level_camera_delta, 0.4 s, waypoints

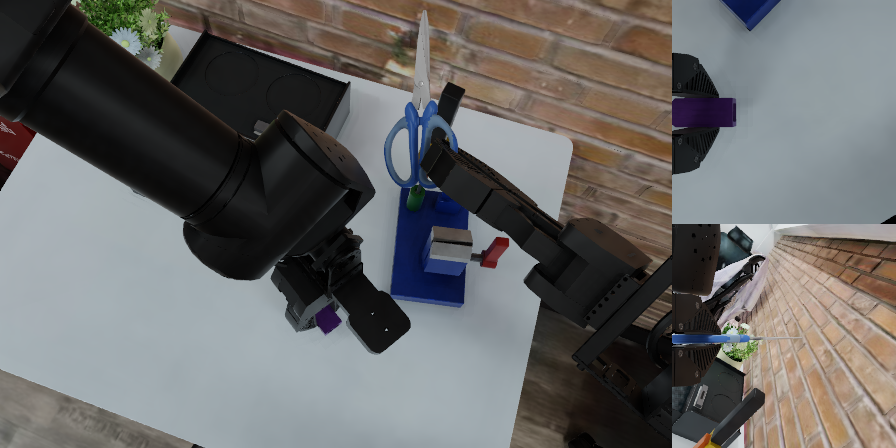R 92 428 234, -64 22 74, 62 71 33, 9. L -22 727 175, 0 100 0, -79 0 -61, 28. Camera 771, 0 93 38, 100 0 0

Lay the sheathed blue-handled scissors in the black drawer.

R500500500500500500491 L493403553513516490472
